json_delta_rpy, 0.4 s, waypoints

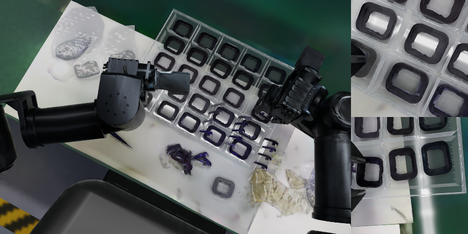R 425 -132 50, 0 0 -100, -11 -99 0, 39. L 323 189 17, 0 0 -100, -92 -39 0, 0. Camera 170 7 859, 17 9 -98, 45 -90 0

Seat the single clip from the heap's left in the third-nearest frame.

{"right": {"position": {"x": 4.2, "y": 3.3, "z": -8.3}, "rotation": {"roll": 0.0, "pitch": -0.1, "yaw": 0.0}, "grip": 0.31}, "left": {"position": {"x": -0.3, "y": 0.3, "z": -0.4}, "rotation": {"roll": 0.0, "pitch": -0.1, "yaw": 0.0}}}
